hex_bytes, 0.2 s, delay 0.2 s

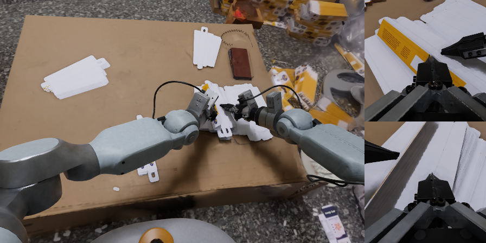R 269 762 483, -56 62 55, 77 14 62, 0. L 229 736 471, 50 57 65, 82 -7 -57, 0. Camera 804, 13 88 46, 99 -15 0

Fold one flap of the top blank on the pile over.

86184F77377D7F3879FFF7817DD83E7A4828858FFF
